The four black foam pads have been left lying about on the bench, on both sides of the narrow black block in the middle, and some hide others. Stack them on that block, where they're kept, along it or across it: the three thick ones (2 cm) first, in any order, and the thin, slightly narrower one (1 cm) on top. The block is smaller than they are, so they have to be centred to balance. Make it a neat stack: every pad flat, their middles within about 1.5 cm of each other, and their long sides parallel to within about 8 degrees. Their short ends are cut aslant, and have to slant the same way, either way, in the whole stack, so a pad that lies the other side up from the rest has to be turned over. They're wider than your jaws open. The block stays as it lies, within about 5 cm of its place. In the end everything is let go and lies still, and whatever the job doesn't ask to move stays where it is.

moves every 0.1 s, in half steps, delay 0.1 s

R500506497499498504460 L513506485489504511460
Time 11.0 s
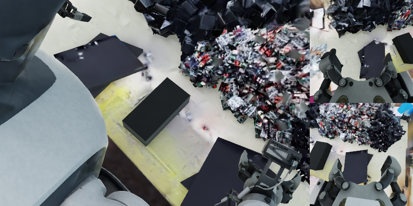C566 R567692298543556571586500449121e474685218 L446690418570558541549503413121e365680327

R501512496496498507460 L524512470476506524460
R506522489490496513460 L553510445462514538460
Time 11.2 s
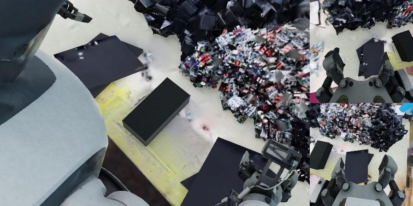C566 R567693298541557571586501450098e475685217 L446693416566566536549499413098e365680332

R504530487490494518460 L570516428446518551460e469424742
R507532484489492520468 L584516417446522551462e466352787
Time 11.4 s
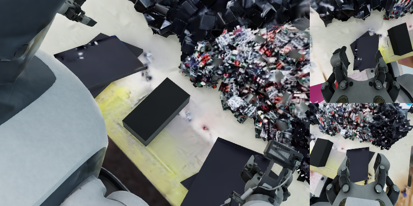C566 R567696297536562570587505451068e478685216 L452694409557579521546490412069e365678348

R507534484486492520484 L567538408444522563477e534336762
R510532485487494518500e564472457 L561542408450518558491e594366691
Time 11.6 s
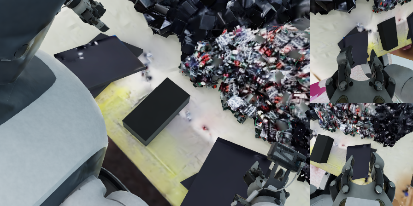C566 R567699296530566569588509453048e482685215 L460695402550587504542481411047e362669368

R506532489489492520500e565464449 L568536407453512549500e629402637
R503536483484490518500 L574536404462508541500e637444587
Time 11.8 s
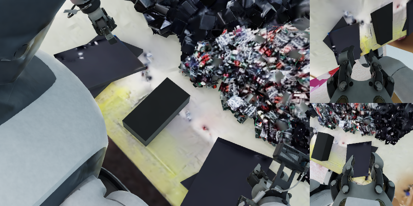C566 R568703295522571567588515455045e489682211 L468700390530593482540470413039e373656388

R504534484486492517500 L581534403469506531500e638480546
R504528487489494517500e557462466 L580528404480506514500
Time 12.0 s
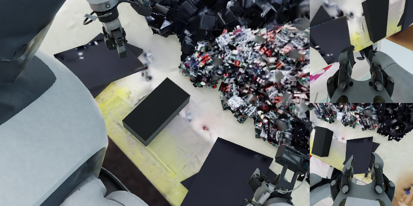C566 R568707293514576563588519457045e495679208 L475704379517593468543464417039e386652395

R504528487489494517500e560452461 L577526404486500503500
R503532483486492514500 L574528399492496494500
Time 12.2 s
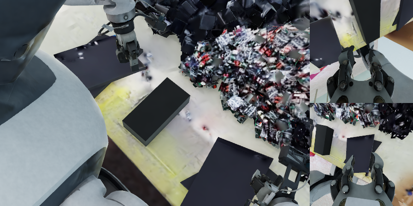C566 R568708293510578562588523458045e499677206 L481706372513592463544461419039e394653396

R503530486489494514500 L571530399499494490500e552526479
R504524490491494514500e551458480 L567532394501494487500e545528475
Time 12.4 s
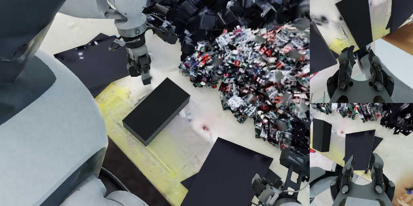C566 R568713291502582558588526459045e505672203 L492710359518590460545457422039e403658393

R504524490491494514500e558446476 L567528394503494483500
R504528482486494514500 L567528391503494483500
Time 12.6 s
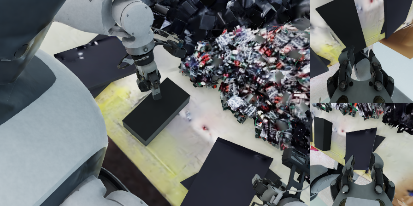C566 R568715291497583556587530461045e510669202 L499713349524590462545456423039e407661390

R504528484489494514500 L566530390502492484500
R506524489491494514500e550460499 L567530391502492484500
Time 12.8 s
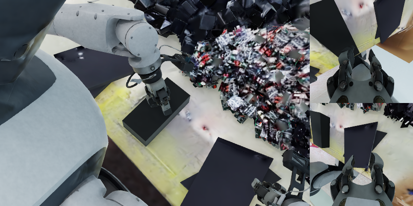C566 R568718289491585552586533461045e515665201 L507716339531588465544454423039e412666384

R504524490490494515500e552452499 L566532393502492484500
R506524483487494513500 L566530393503492483500
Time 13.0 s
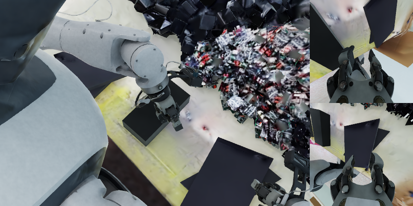C566 R568720288485585550585538462045e519662201 L515719328538586467544452424039e417671377

R506522486490494513500 L566530393502492484500e535548393
R506536492493496513500e534482517 L554546407501494487500e523544390
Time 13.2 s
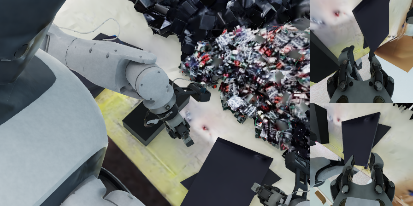C566 R568723287479586546584540463045e523659202 L522722318545584470543450425039e421676368

R506548494493498510500e532486519 L546560418499492490500
R504546490493498504500 L523560455500494497500
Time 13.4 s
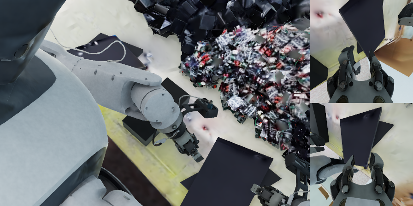C566 R568727286475586544582543463045e526658204 L528726309550582472542448426039e423680358

R504538499 L504550479
R500520503 L501528499
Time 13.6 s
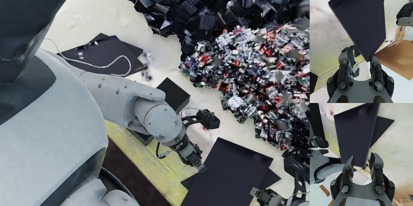C566 R569732285474587542582543462045e527658206 L530732305551581472543448426039e424681352

R497506503e507494501 L499508499e494506489
Re507492499
